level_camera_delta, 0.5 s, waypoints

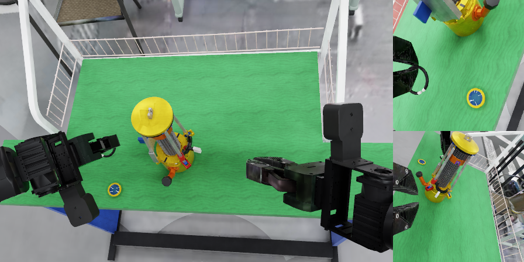R -5 664 217, -60 64 48, 80 54 27, 14. L -326 772 317, 13 87 47, -94 26 -21, 5. Camera 874, -15 91 39, 99 16 0

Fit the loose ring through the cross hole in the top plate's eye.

R500500500500500500501 L623456381529552476495
